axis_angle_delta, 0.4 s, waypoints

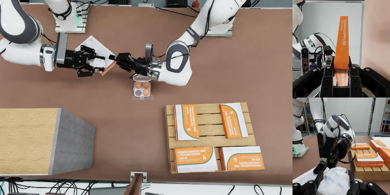R 506 -159 370, -4 95 -31, 100 4 0, 51. L 465 -124 342, -25 -97 1, -1 -1 -100, 26. Camera 876 35 1040, -32 0 -95, -2 100 0

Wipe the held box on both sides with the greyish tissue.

right position: -8.5 -9.0 -1.2; rotation: -0.93 0.32 0.20 1.7; gripper: 1.2
left position: 1.1 0.9 -0.3; rotation: 0.32 -0.05 0.95 1.3; gripper: 0.0
